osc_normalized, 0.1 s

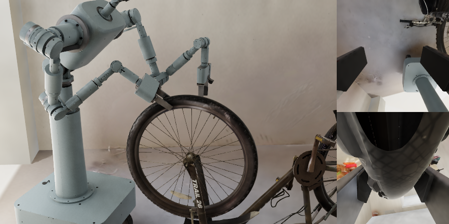R 401 -6 963, 76 27 -59, -17 96 23, 48. L 450 405 887, -1 0 -100, 1 -100 0, 88. Camera 1006 -1674 1570, -32 88 -34, 94 35 0

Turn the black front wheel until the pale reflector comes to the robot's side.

[0.022, 0.003, 0.007, -0.004, 0.016, -0.008, -0.04, 0.000, 0.000, 0.000, 0.000, 0.000, 0.000, -0.97]
